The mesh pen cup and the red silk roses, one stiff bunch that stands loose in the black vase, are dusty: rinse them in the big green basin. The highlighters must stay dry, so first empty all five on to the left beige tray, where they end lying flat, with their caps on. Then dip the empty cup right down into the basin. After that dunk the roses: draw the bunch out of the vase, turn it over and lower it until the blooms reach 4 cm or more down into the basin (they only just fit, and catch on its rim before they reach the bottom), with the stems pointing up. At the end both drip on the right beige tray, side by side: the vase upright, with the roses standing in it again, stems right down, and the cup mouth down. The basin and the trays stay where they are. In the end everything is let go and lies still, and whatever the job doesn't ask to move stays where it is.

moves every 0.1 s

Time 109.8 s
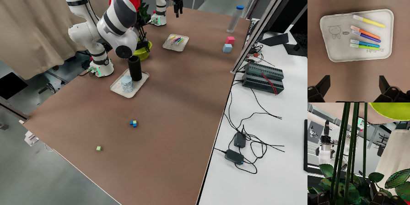C554 R470584465506505600407537504065e398523466 L557628589523597488549499587088e519522707

R488498483504513526490e488498510
R489499486504512524490e490498510
R490499488504511521490e491498509
R490500491504510519490e492499509
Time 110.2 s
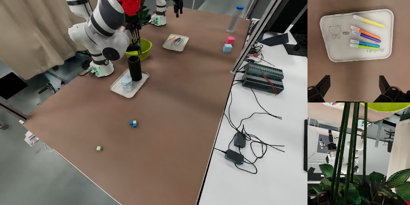C554 R467582459516504599402516515065e395523468 L557628589523597488549499587088e519522707

R491501493504508516490e493499508
R492502495504507514490e494499507
R494502497504506511490e496499506
R496503499503504509490e497499505
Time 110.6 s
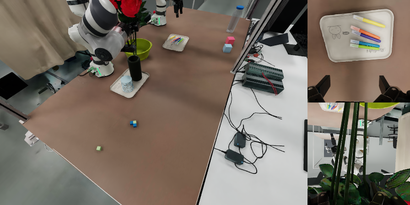C554 R465581456521504598402505521065e394522469 L557628589523597488549499587088e519522707

R497504501503503506490e498500504
R498505503502502505490
R498505503502502504490
R498505503502502503490
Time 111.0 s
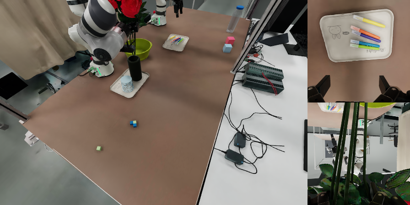C554 R465581456522504598402503522065e393522469 L557628589523597488549499587088e519522707

R498505503502502503490
R498504503501502503490
R499503502
R500502501
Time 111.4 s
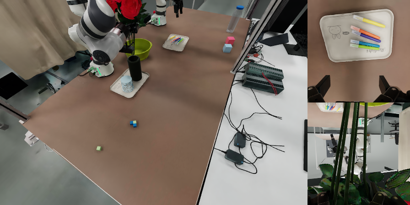C554 R464581456523502597403500523065e393522470 L557628589523597488549499587088e519522707

R501501501
R502502501
R503502500
R503502500
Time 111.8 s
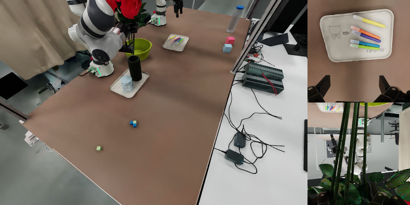C554 R464581457523503597403499523065e393522470 L557628589523597488549499587088e519522707

R502503499
R502502498
R501502498
hold
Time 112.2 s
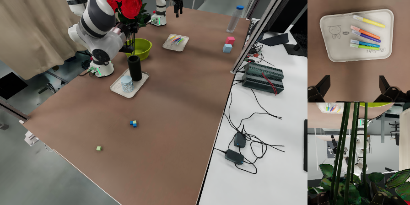C554 R464582457524503597403499524065e393522470 L557628589523597488549499587088e519522707

hold
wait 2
R500515502
R500530504501500499490
R499542506
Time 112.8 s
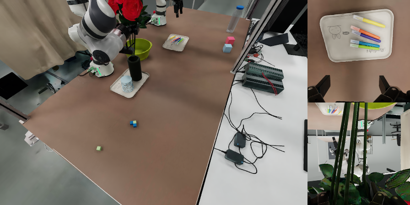C554 R465584457525504597403499525065e393522470 L557628589523597488549499587088e519522707

R495550508502499498490
R493554508502498498490
R491553507501497497490
R491553507501497497490
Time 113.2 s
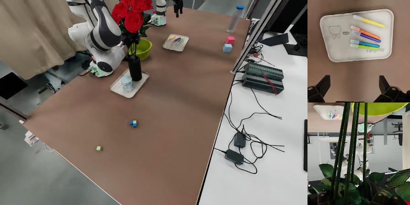C554 R465600459527503596404498527065e396523464 L557628589523597488549499587088e519522707

R491552507500497497490
R491552508500496497490
R491552508500496497490
R491552509500496497490
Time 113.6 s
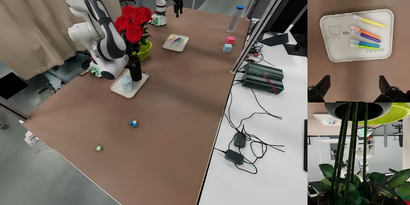C554 R463614460527503596404498527065e400525456 L557628589523597488549499587088e519522707

R491552509501496497490
R490553509501496497490
R490553510501496497490
R491539508501496497490
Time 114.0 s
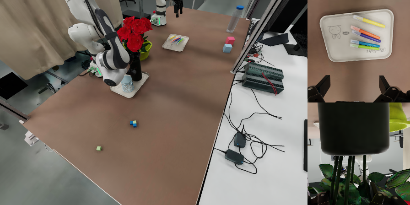C554 R462628462528503596404497528065e404528448 L557628589523597488549499587088e519522707

R492529507501495497490
R493521506500495497490
R494514504499495497490
R494509503499495497490
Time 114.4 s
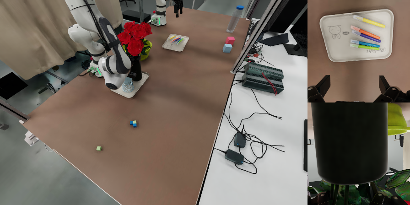C554 R462634463528502596404497528065e406531443 L557628589523597488549499587088e519522707

R494506503499495497490
R494505502499495497490
R494505502499495497525
R494505502499495497525
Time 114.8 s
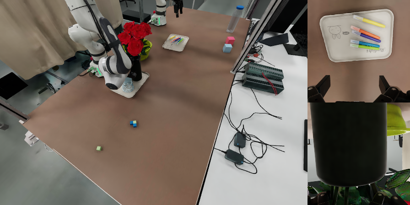C554 R461634463526502596404498526068e406531443 L557628589523597488549499587088e519522707

R496504501499496497525
R498503500499498498518
R498502499500499499508
R498501499
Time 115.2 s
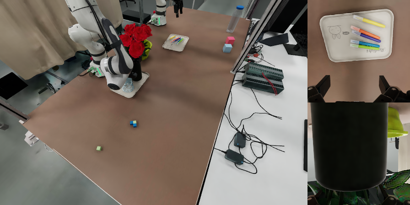C554 R461635464523502597403500523089e407531442 L557628589523597488549499587088e519522707

hold
hold
hold
hold
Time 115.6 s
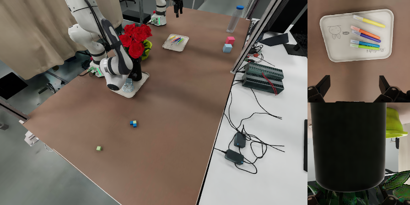C554 R460636463524502597403500524089e407532441 L557628589523597488549499587088e519522707

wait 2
R497498486
R493498471
R492497463
R491496455
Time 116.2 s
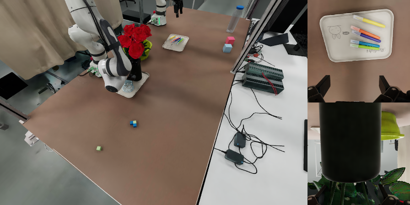C554 R459636457523504597403501523089e407532440 L557628589523597488549499587088e519522707

R490496451
R490496453503500500500
R490496452503500501500
R491496453503500501500
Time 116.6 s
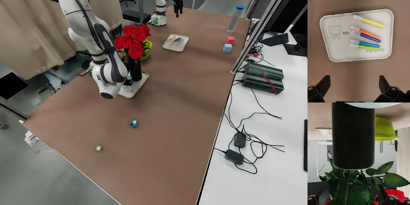C554 R455636444524505597403502524089e407535434 L557628589523597488549499587088e519522707

R491496455503500501500
R494496466504500501500
R495497471504500501500
R496497475504500502500
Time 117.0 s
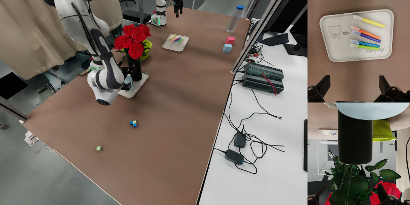C554 R453636435524504597403502524089e406538429 L557628589523597488549499587088e519522707

R496496477503500502500
R496495478503500502500
R496495481503500502500
R497495483503500502500
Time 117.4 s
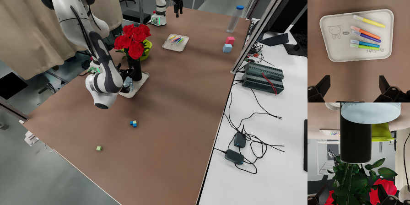C554 R452636430524504597403502523089e407541426 L557628589523597488549499587088e519522707

R497495485503500502500
R497495486503500502500
R497495486503500502500
R498495487503501502500
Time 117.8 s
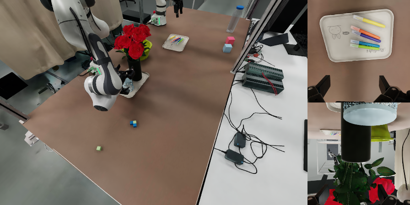C554 R452636427523504597403503523089e407542425 L557628589523597488549499587088e519522707

R498495490503501502500
R499495493503501503500
R499494495503500503500
R499494496503500502500
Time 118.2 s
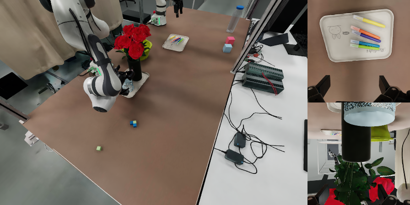C554 R451636426523503597403502523089e407543424 L557628589523597488549499587088e519522707

R499494496502500502500
R499496497
R500497498
hold
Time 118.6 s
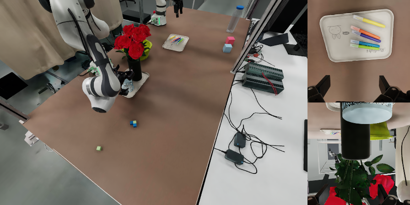C554 R451635424524502597403500524089e406543423 L557628589523597488549499587088e519522707

hold
hold
hold
hold
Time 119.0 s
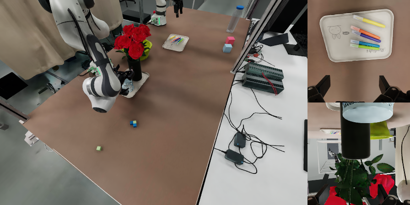C554 R451634425523502597403500523089e406543423 L557628589523597488549499587088e519522707

hold
hold
hold
hold
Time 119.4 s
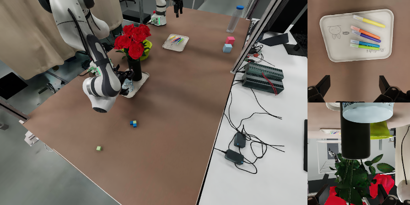C554 R451634425523502597403500523089e406543423 L557628589523597488549499587088e519522707

hold
hold
hold
hold
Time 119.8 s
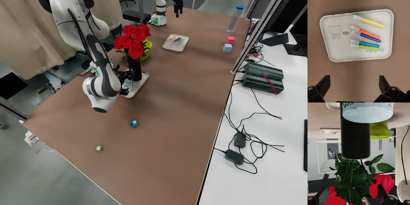C554 R451634425523502597403500523089e406543423 L557628589523597488549499587088e519522707

hold
hold
hold
hold
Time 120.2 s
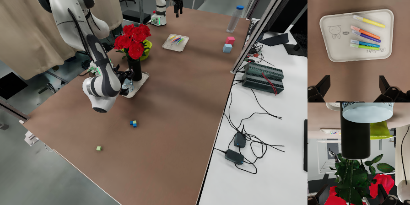C554 R451634425523502597403500523089e406543423 L557628589523597488549499587088e519522707

done
